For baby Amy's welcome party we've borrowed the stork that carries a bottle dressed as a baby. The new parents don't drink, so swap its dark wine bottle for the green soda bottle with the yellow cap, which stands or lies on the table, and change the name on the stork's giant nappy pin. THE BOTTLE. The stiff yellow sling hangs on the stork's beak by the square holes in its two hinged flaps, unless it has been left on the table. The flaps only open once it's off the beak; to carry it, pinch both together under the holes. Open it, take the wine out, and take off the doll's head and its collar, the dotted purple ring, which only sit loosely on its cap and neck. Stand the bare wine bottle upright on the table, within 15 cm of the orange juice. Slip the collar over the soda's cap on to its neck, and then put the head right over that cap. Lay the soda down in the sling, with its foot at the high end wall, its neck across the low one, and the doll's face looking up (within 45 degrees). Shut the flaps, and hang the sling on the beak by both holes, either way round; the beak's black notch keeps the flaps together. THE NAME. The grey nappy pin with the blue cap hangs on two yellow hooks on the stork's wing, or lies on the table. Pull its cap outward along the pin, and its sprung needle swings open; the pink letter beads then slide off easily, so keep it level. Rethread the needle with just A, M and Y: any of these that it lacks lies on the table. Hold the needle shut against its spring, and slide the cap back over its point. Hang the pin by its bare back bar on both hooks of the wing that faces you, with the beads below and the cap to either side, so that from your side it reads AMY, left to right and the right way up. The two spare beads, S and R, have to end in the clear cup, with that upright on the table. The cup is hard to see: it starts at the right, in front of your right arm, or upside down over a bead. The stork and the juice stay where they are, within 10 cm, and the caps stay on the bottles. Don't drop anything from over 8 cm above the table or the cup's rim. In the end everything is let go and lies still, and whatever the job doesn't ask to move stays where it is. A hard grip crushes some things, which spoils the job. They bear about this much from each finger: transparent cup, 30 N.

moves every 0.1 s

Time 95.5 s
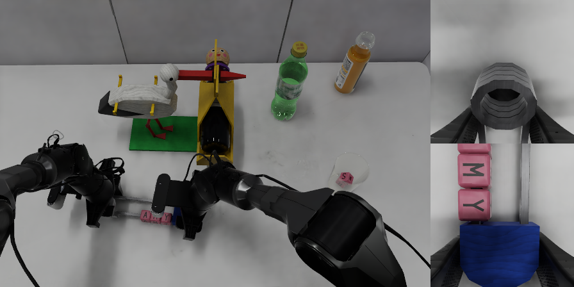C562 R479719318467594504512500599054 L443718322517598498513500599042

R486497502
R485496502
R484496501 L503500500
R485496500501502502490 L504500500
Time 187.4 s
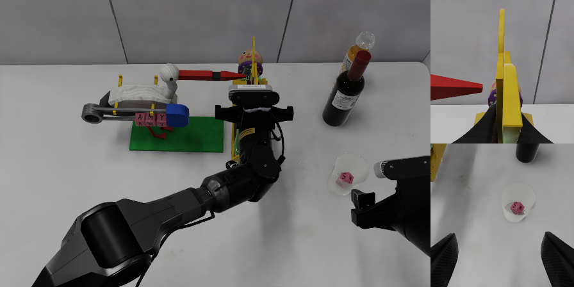C562 R564658308491576564599500514069 L517668368503524597600499497009

L502503500
L502502500
L502502500
L501502500
L501503500
L501503500
L501502500
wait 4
L496500500
L492500499
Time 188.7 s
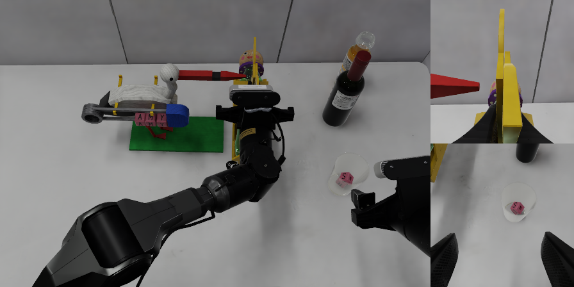C562 R564658308491576564599500514069 L517668368504524597600500496009

L488501499
L485500500
L484498501
L484496501
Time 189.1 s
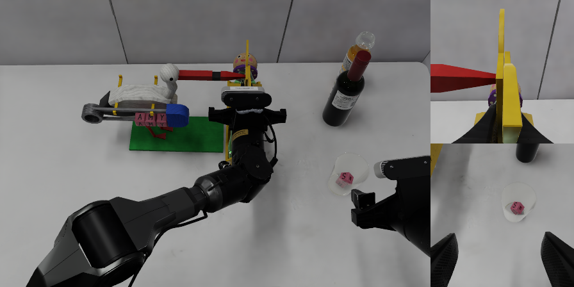C562 R564658308491576564599500514069 L513670368504526597600499496009

L489496500
L493496500
L496497500
L498498499
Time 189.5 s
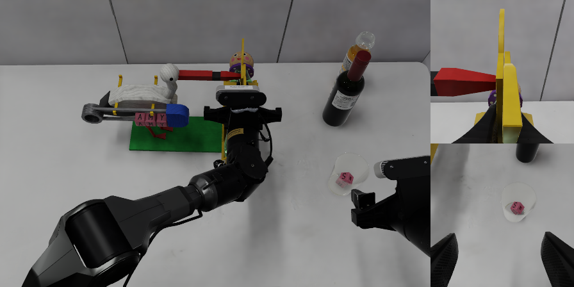C562 R564658308491576564599500514069 L512669368504525597600499496009

L497498499
L497497499
L497498500
L498498500
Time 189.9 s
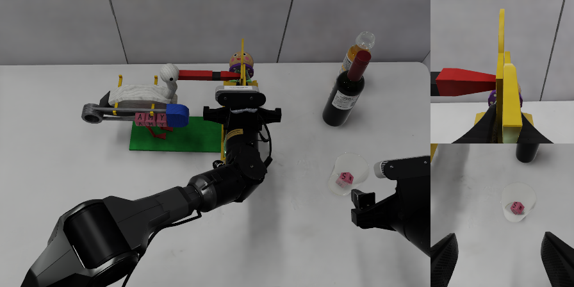C562 R564658308491576564599500514069 L511669368504525597600499496009

L498498500
hold
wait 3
L492500501
L486500501
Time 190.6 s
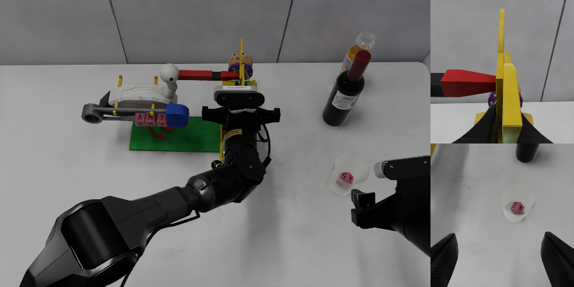C562 R564658308491576564599500514069 L510668368504525597600499496009

L482501501
L481501502500499501492
L481501502
L481501502
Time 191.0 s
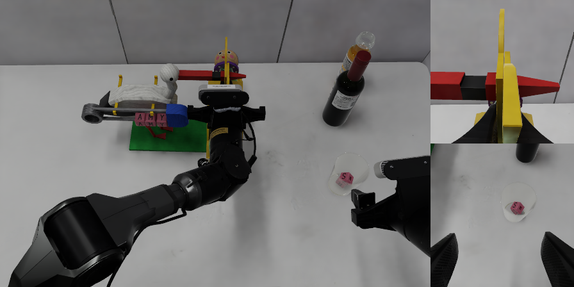C562 R564658308491576564599500514069 L503668368502524597600501498009

L486501500
L489502500
L493502500
L496502500
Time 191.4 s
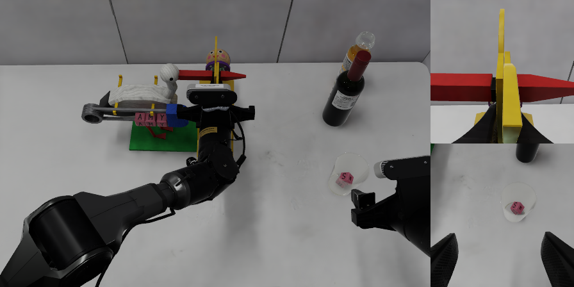C562 R564658308491576564599500514069 L498668369502524597600500498009

L498502500
L500502500
hold
hold
L500502500
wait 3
L501504499
L501506499
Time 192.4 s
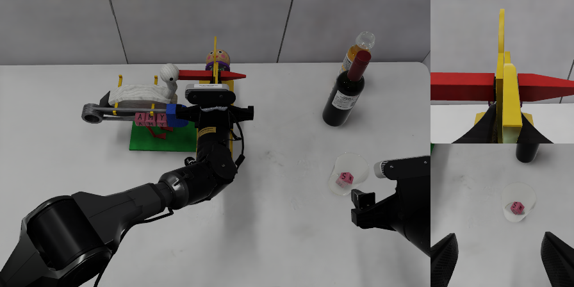C562 R564658308491576564599500514069 L498668369503525597600500497009

L502509499
L502512499499500501492
L502511499
L501509498
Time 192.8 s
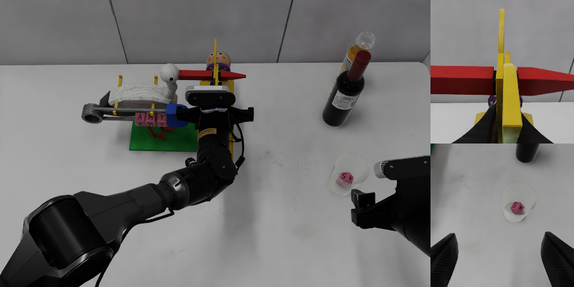C562 R564658308491576564599500514069 L498669369503525597600499497009

L501507498499500501514
L501507498
L501507499
L503519498496501501491
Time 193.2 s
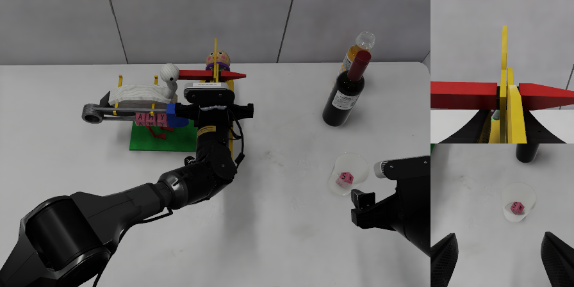C562 R564658308491576564599500514069 L498666369503522598600499497019

L503518498496501501490
L503517498496501501495
L502516498496501501500
L502515498497501501500
